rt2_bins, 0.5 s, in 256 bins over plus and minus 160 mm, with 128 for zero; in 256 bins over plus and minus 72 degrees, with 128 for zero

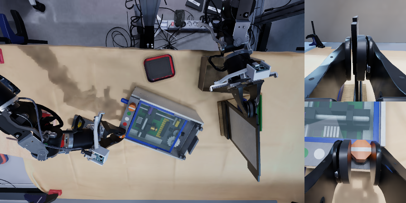R 404 -104 133, 27 76 -59, 94 -34 -1, 19. L 300 250 190, 88 21 42, 25 -97 -3, 5. Camera 148 1 553, 32 -1 -95, -1 100 -2

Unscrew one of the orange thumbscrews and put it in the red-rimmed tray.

0 129 128 131 128 128 129 255 123 127 130 129 128 128 141
